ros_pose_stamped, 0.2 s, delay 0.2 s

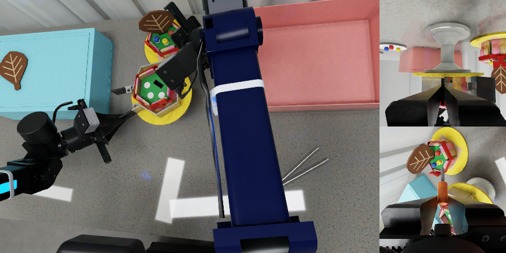R 556 -81 204, 28 58 -76, -60 -52 -61, 15. L 424 85 119, 47 -80 -37, 86 50 0, 4. Camera 322 -210 726, 13 21 -97, 3 -98 -21
right_pose: {position: {x: 0.5561, y: -0.0808, z: 0.2042}, orientation: {x: -0.871, y: 0.353, z: -0.020, w: 0.342}}
right_gripper: {position: 0.0154}
left_pose: {position: {x: 0.4237, y: 0.0852, z: 0.1185}, orientation: {x: 0.411, y: 0.717, z: -0.280, w: 0.488}}
left_gripper: {position: 0.0039}

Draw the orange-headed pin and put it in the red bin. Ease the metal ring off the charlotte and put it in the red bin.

right_pose: {position: {x: 0.5820, y: -0.2011, z: 0.1646}, orientation: {x: -0.910, y: 0.251, z: -0.096, w: 0.315}}
right_gripper: {position: 0.0000}
left_pose: {position: {x: 0.4170, y: 0.0799, z: 0.1213}, orientation: {x: 0.394, y: 0.726, z: -0.265, w: 0.498}}
left_gripper: {position: 0.0000}
